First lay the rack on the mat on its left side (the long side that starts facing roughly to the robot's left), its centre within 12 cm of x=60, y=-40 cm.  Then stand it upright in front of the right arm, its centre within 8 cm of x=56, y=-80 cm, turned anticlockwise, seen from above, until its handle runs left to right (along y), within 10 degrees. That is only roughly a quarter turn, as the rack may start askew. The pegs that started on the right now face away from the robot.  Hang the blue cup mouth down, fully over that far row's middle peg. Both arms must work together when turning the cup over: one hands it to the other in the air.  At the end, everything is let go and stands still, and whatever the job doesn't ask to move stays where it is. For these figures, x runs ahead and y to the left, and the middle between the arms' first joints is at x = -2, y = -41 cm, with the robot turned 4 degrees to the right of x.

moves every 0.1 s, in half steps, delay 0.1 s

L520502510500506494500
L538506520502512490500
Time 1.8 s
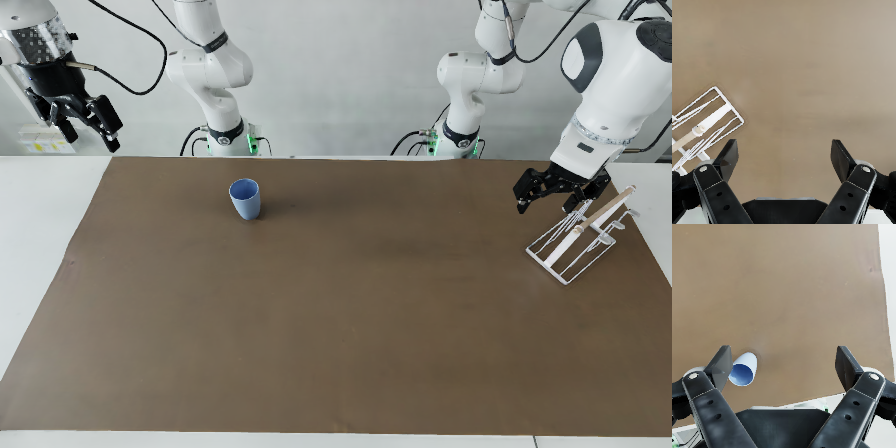C554 R392627380501599489405504529087e405586503 L602652363501600499400501498087e609591483

L576510542502524478489
L608514560502534470489
L632514582502544464480
L644514594502548462490
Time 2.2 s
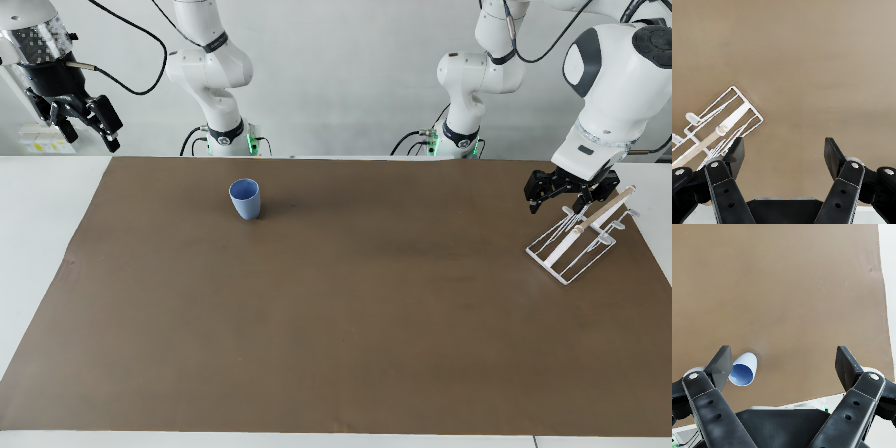C554 R392627380501599489405504529087e405586503 L612654366510599501401510509076e610591486

L648516600502552460482
L648518604500554458490
L644522602500554458482
L640526602500554458491
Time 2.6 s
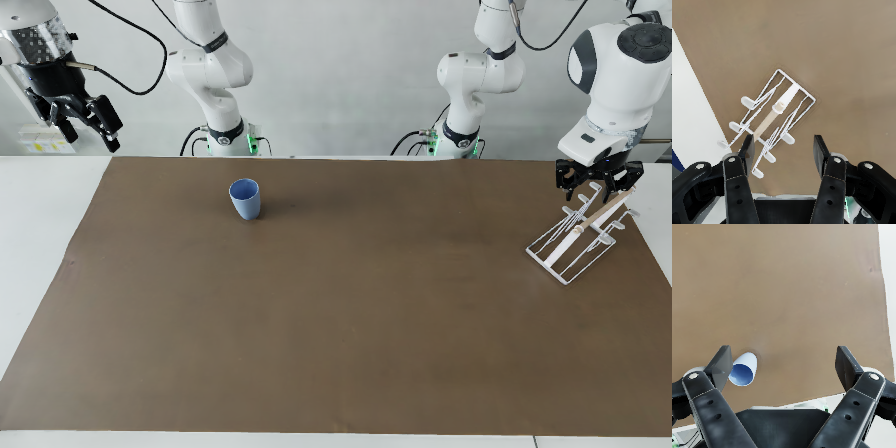C554 R392627380501599489405504529087e405586503 L632656376528596500408527530059e612588496

L624540592502556458485
L610552582502556458493
L576568562502552462490
L548578546502548468500
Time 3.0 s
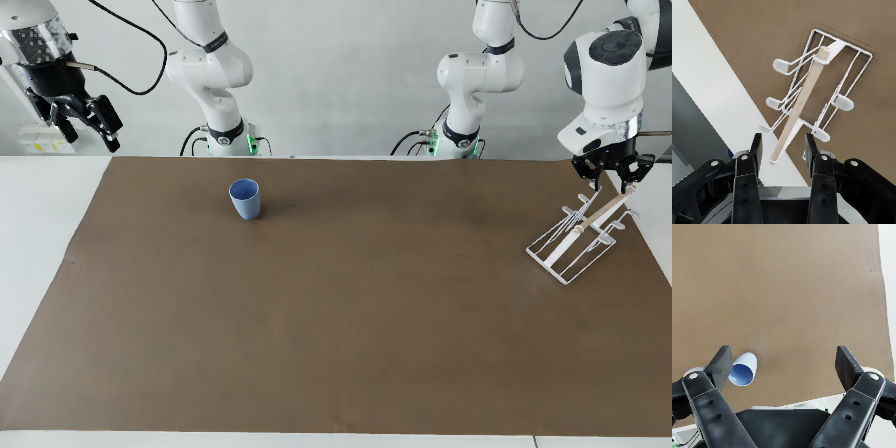C554 R392627380501599489405504529087e405586503 L655662388549587491430546554043e615587512

L522570528502538476500
L510556518500530480500
L504528510500520486500
L504508508498512492500
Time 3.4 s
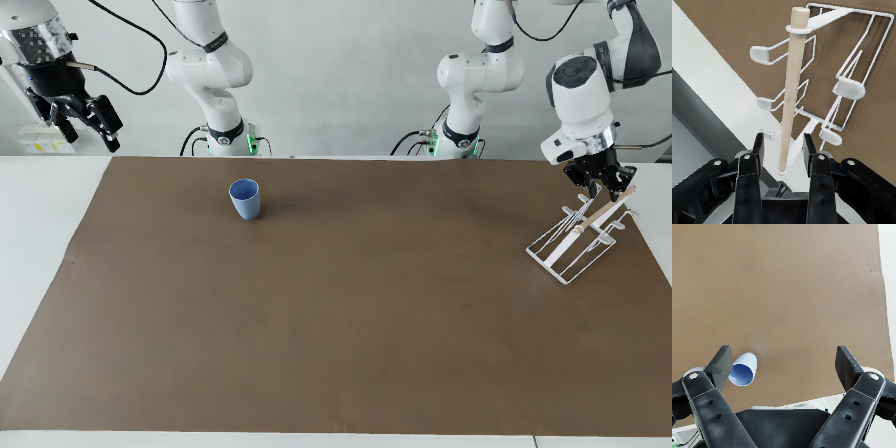C554 R392627380501599489405504529087e405586503 L659674391557581483446552566039e615587517

L504494506496506494500
L504488504496504496500
L504488504496504496500
L504488506496504496500
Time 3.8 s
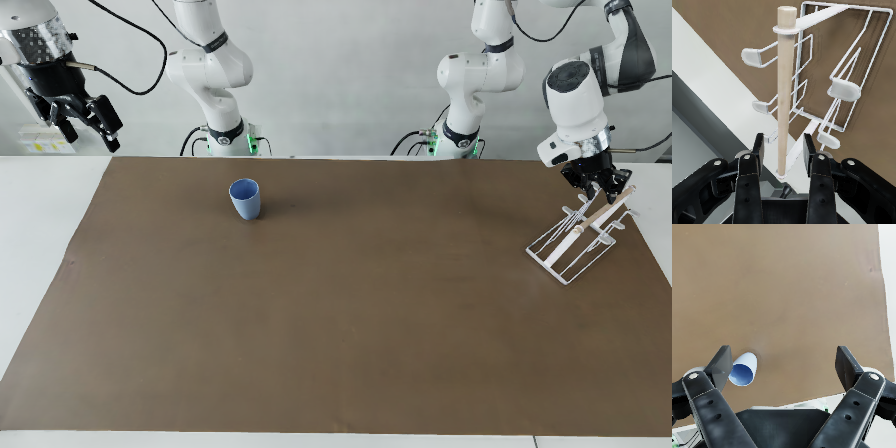C554 R392627380501599489405504529087e405586503 L659675392558580483448552568039e615587518

L502490506496504498500
L502494508
L500498506
hold
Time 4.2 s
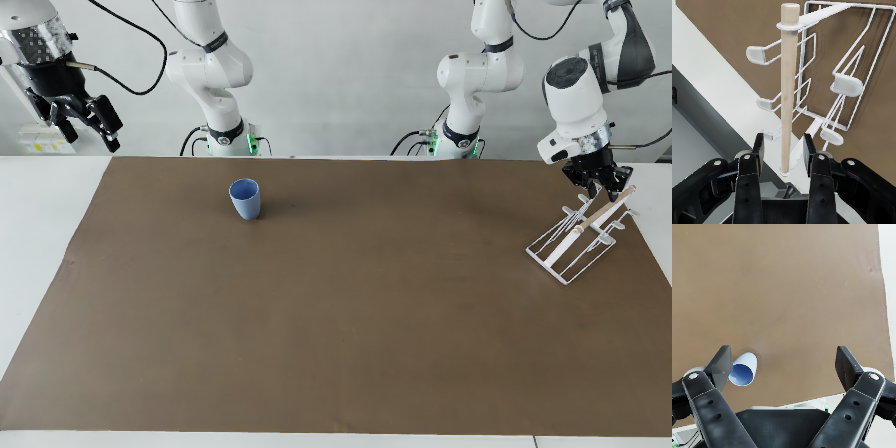C554 R392627380501599489405504529087e405586503 L659674392558579480450554568039e615587519

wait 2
L502502496
L502502496
L502502496
L502502496
L502502496
L500502496
L500502496
L500502496
L500502496
L500502496
L500502496
L500502496
L500502496
hold
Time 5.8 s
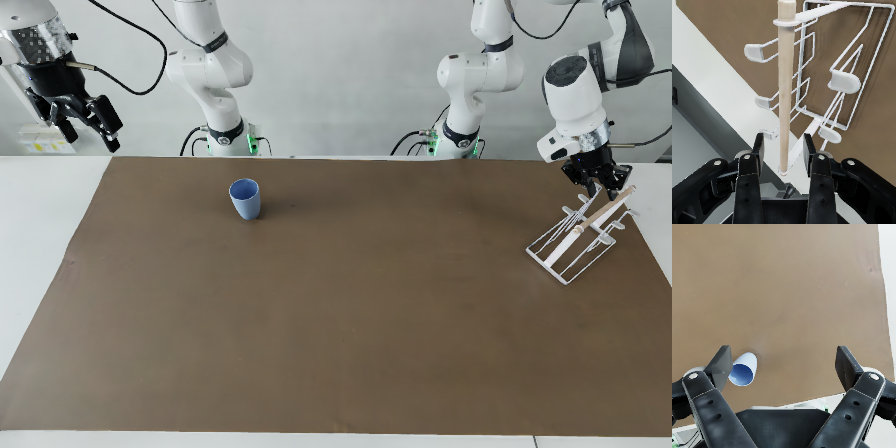C554 R392627380501599489405504529087e405586503 L659674393558579480450554568039e615587520

hold
L500496496
L500496496
L500496498
hold
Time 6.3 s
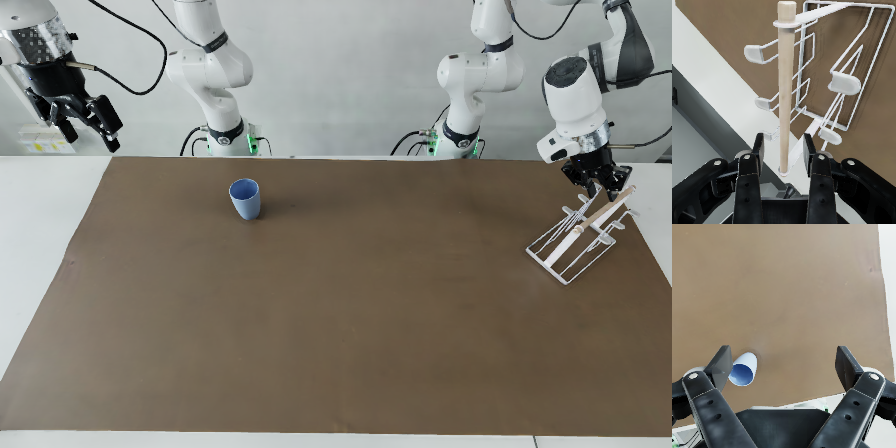C554 R392627380501599489405504529087e405586503 L659674392558579480450554568039e615587520

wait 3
L508512496
L518524490500498498500
L524532488
L526538488
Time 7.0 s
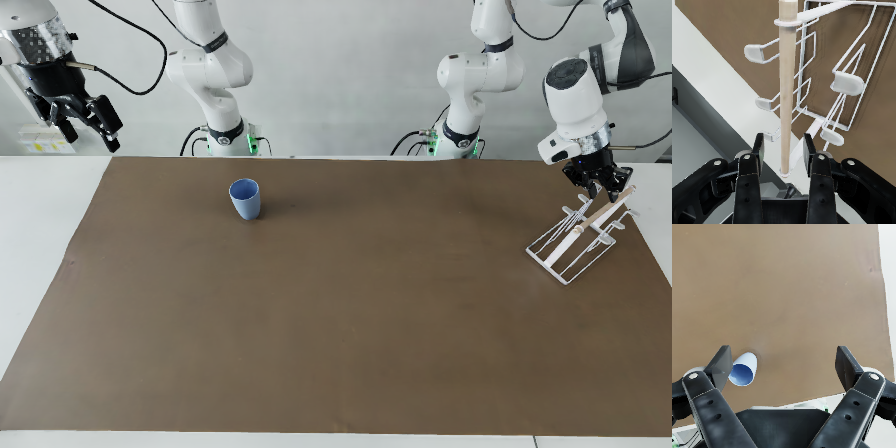C554 R392627380501599489405504529087e405586503 L660675392558579480451554568039e615587519

L526536488
L526532490
L526530490
L526528490
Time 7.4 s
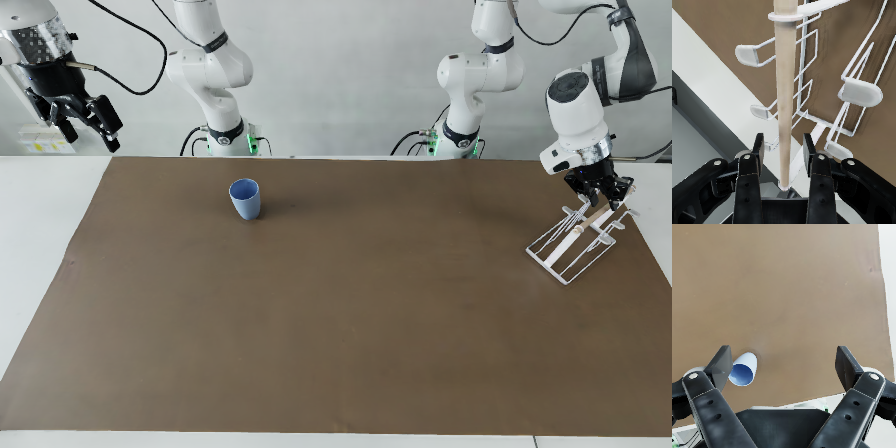C554 R392627380501599489405504529087e405586503 L663680390559579481451554569039e616587514

L524526492
L522524492
L516516494
L510508496
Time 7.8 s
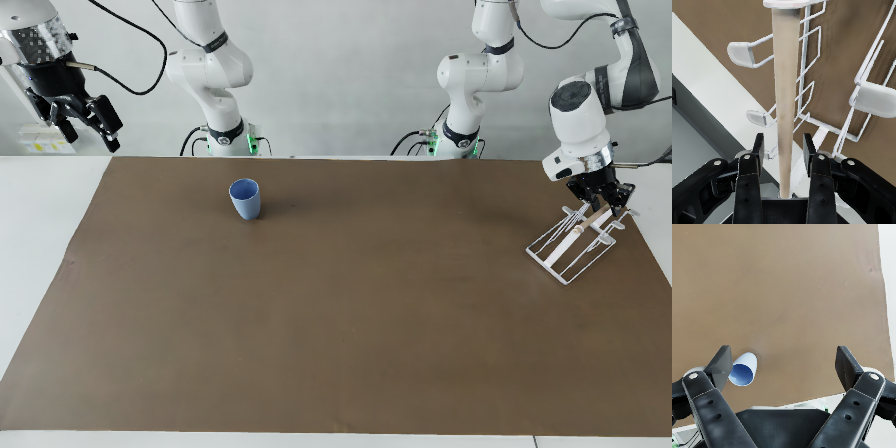C554 R392627380501599489405504529087e405586503 L666684390559579481451554569039e616587511

L508502498
L506498498
L506498500
L504500500
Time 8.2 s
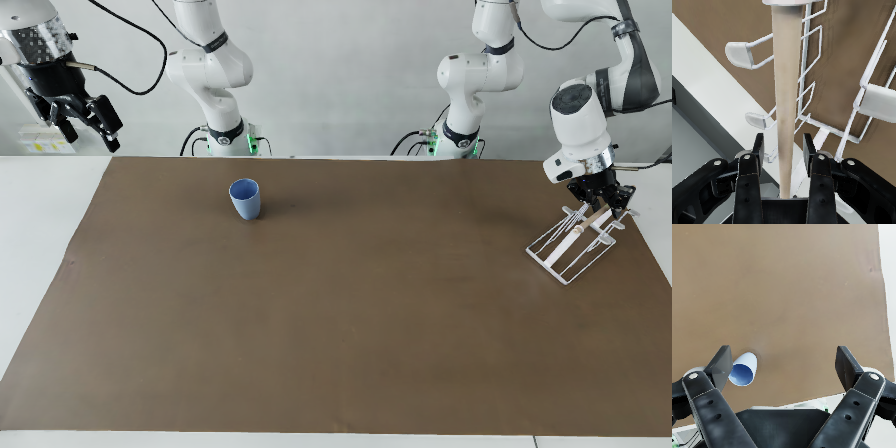C554 R392627380501599489405504529087e405586503 L667685389559579481451554569039e616587510

hold
hold
L500502502500500500460
L498502502500500500460
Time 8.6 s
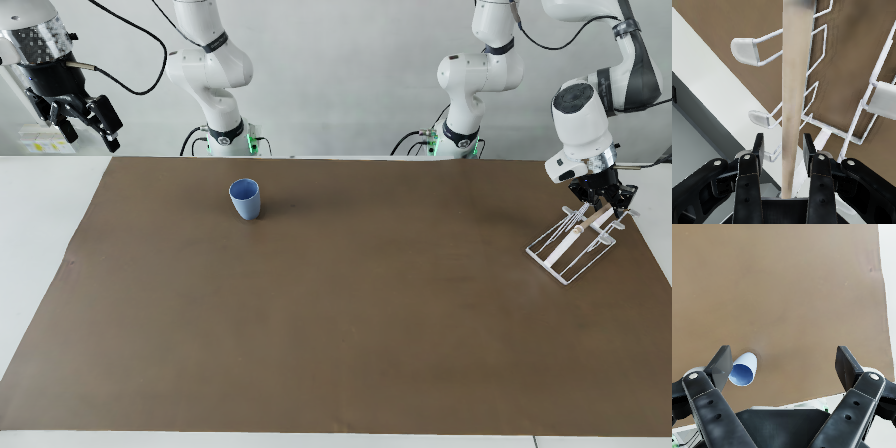C554 R392627380501599489405504529087e405586503 L668685389559578480450555567039e616587510

L496502502500500500461
L496502502500502500476
L496500502500502500486
L496500502500502500486
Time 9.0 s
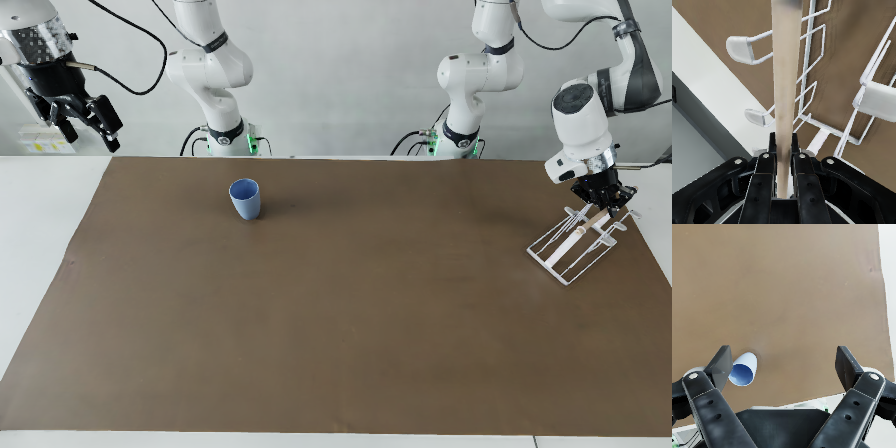C554 R392627380501599489405504529087e405586503 L668685389559578480450555567014e616587510

L496500502500500500486
hold
hold
hold
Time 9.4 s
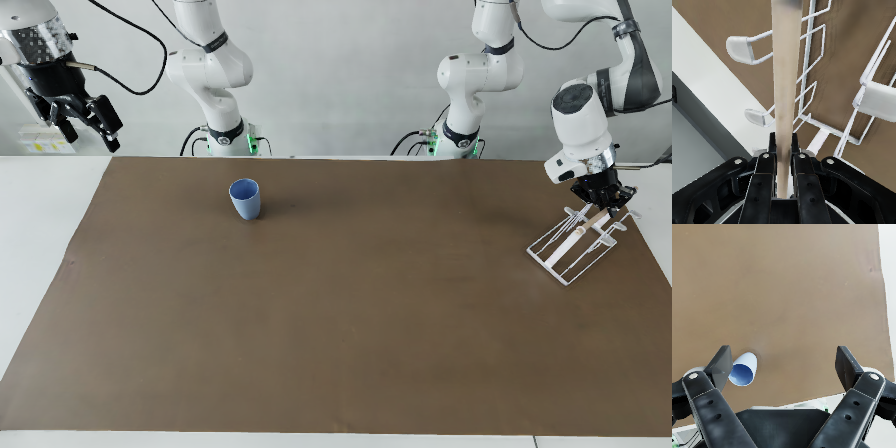C554 R392627380501599489405504529087e405586503 L668685389559578480450555567014e616587510

hold
L498474504
L498448504
L498430506
L500414506
L500424508
L498440508
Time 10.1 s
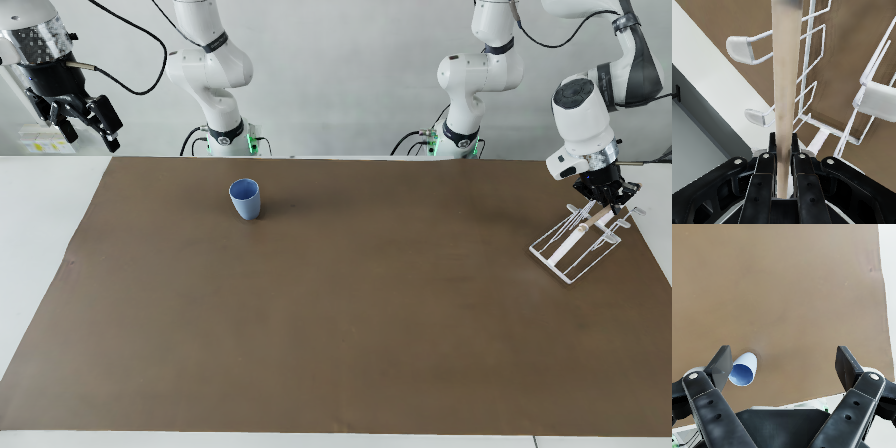C554 R392627380501599489405504529087e405586503 L668680388560577479451556567014e616587512

L496460508
L494472508504500504490
L494476506504500504490
L494476506504500504490
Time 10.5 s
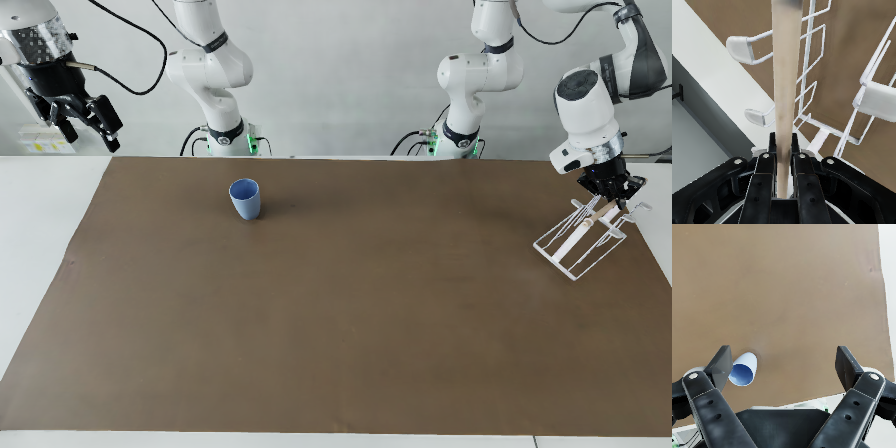C554 R392627380501599489405504529087e405586503 L668677389560577479452557567014e615587514

L494476504
L496480504
L498490502
hold
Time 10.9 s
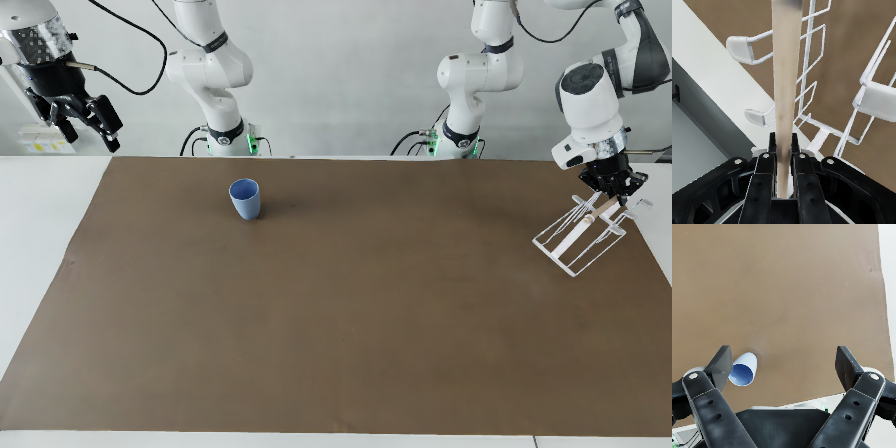C554 R392627380501599489405504529087e405586503 L667674389559578480451555568014e616587515

L502504500
L502506500
L502506500
L502506500
